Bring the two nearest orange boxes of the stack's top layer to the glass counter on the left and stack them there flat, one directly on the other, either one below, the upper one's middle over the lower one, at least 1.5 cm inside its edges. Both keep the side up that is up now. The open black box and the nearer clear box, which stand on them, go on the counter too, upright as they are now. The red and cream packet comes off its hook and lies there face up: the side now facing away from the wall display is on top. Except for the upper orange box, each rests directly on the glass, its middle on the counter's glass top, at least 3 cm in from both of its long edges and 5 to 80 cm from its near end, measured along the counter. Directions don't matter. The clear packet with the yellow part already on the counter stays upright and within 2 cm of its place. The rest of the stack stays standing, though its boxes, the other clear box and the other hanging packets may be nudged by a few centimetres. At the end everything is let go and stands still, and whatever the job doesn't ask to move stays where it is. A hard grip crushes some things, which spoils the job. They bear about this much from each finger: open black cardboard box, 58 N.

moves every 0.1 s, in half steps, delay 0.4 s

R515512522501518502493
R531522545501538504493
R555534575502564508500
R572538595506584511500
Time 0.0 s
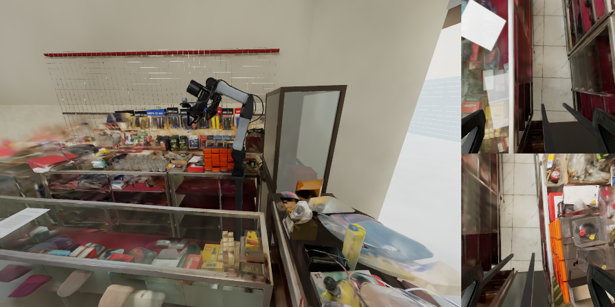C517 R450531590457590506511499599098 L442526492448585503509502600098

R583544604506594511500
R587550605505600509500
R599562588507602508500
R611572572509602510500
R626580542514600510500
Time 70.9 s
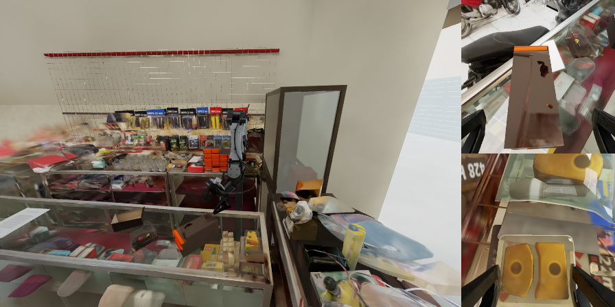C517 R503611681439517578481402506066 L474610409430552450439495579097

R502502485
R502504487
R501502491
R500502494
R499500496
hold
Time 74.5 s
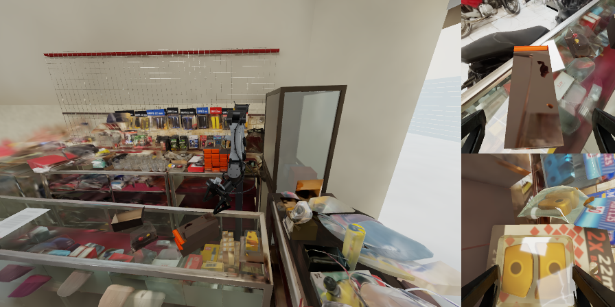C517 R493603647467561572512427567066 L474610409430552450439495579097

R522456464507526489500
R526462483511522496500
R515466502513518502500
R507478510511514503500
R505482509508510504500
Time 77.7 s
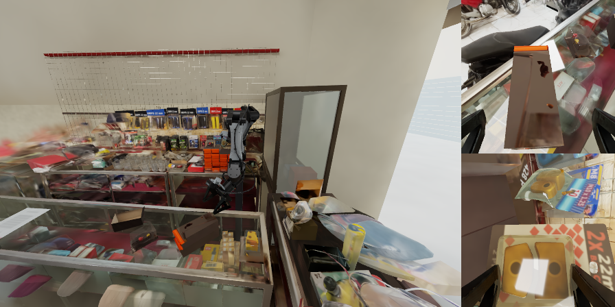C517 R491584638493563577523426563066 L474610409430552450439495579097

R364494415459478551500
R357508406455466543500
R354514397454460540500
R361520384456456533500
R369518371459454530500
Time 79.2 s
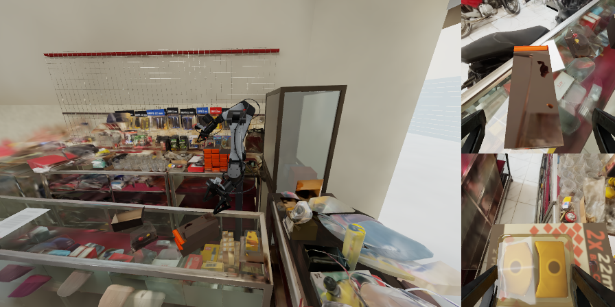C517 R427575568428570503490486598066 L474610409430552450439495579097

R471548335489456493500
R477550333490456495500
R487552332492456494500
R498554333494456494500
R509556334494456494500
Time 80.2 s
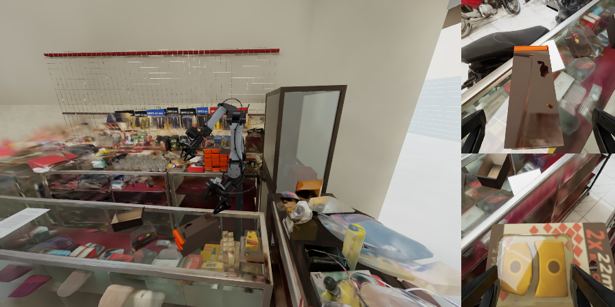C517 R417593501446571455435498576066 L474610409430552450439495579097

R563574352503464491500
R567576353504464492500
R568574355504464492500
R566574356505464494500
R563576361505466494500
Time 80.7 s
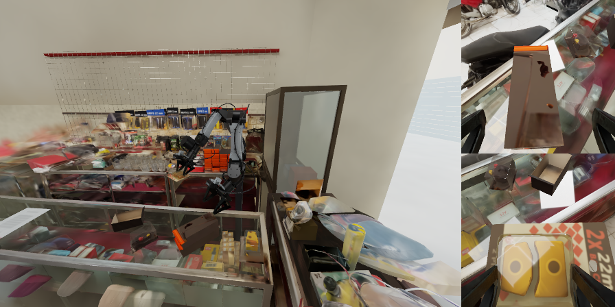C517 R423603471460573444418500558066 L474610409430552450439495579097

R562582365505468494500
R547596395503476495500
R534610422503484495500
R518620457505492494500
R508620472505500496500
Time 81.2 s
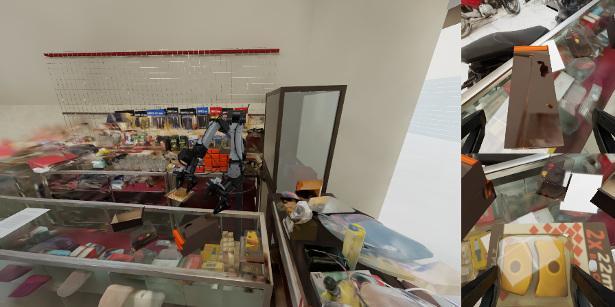C517 R436616437477575438407501536066 L474610409430552450439495579097

R503596484503500497500
R507572487500500500500
R508556493
R511554494
R512546498
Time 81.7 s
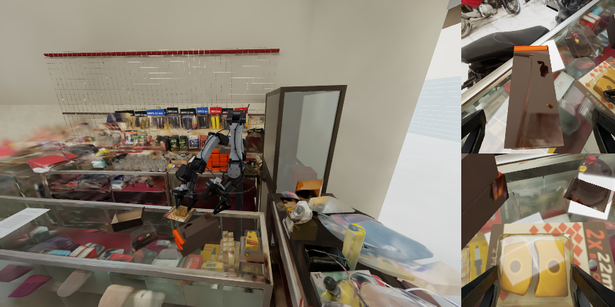C517 R438634425481575437405501530066 L474610409430552450439495579097

R515542502
R513534502503500497524
R513528500501500497524
R513530500501500497513
R516538505505500496500
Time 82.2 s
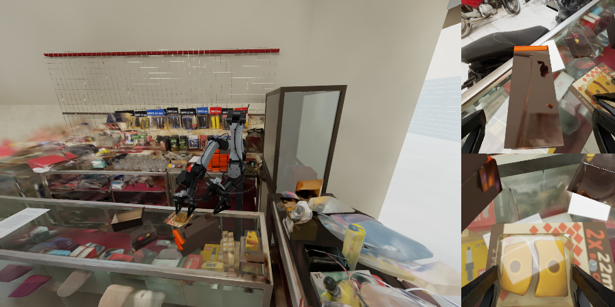C517 R437640424480574436405501530066 L474610409430552450439495579097

R517538507505500496500
R513532508505502496500
R509490529505502496500
R505450549505502494500
R505402563506502494500
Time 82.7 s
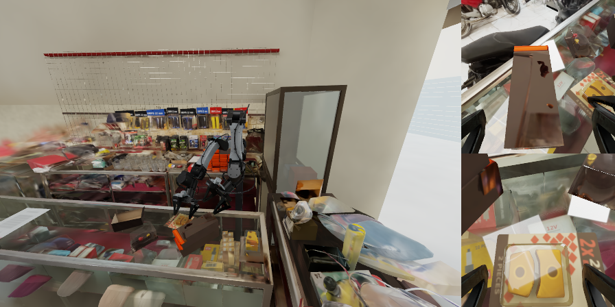C517 R438641423481574435404501529089 L474610409430552450439495579097

R494338548497500499500
R493324532495500504500
R500336521494502506500
R504392513495500504500
R500442515
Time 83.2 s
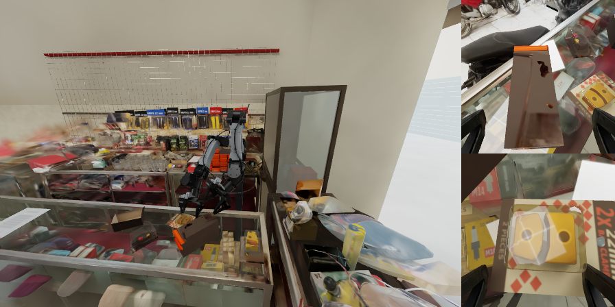C517 R444639433485580442405504530089 L474610409430552450439495579097

R499476517
R499480517
R497474511
R495472512
R495470506
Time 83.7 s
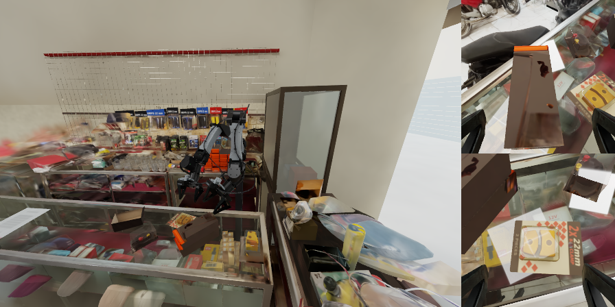C517 R443622434483578440405503531089 L474610409430552450439495579097

R496468499
R495476497
R496490501
R499504504
R499508504
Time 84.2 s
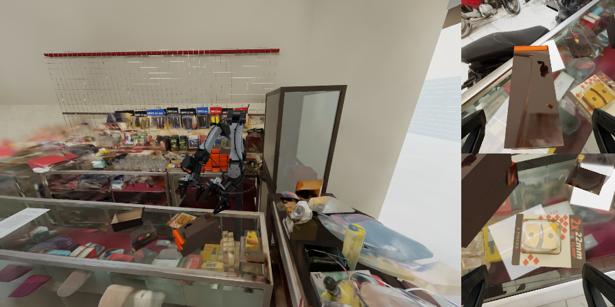C517 R444620435483578440405503531089 L474610409430552450439495579097

R499506503
R499504503
hold
hold
hold
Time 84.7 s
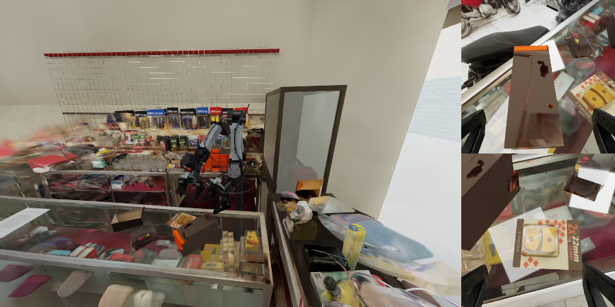C517 R444618435483578439405502530089 L474610409430552450439495579097

hold
hold
hold
hold
hold
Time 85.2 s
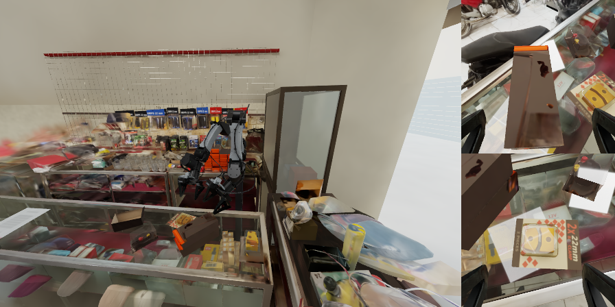C517 R443618435483578440405502531089 L474610409430552450439495579097

hold
hold
hold
hold
hold
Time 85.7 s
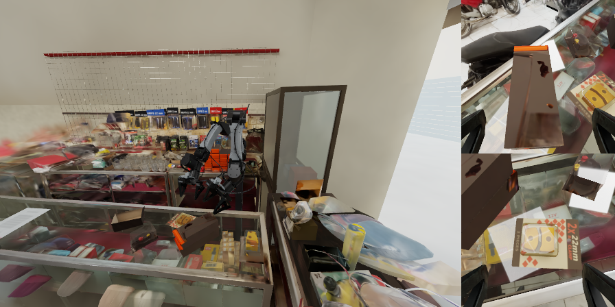C517 R443618435483578440405502531089 L474610409430552450439495579097

done
